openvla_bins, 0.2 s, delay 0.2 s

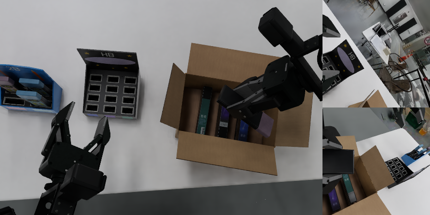R 149 -11 617, -66 33 68, 34 -67 66, 46. L -138 16 581, 16 -82 55, 82 42 39, 59. Camera 803, 0 -24 -97

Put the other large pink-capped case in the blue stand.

131 128 123 116 117 144 77 148 132 124 144 117 142 143
